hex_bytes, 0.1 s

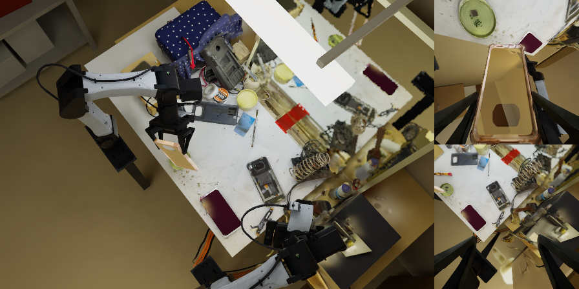R 200 1080 114, 4 87 48, 99 2 -11, 97. L -131 1153 359, 5 70 -71, 88 -36 -30, 87. Camera 1338, 0 95 30, 100 0 0

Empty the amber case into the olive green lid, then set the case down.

8008008008008008000007EB83D81085F8648BA2EF
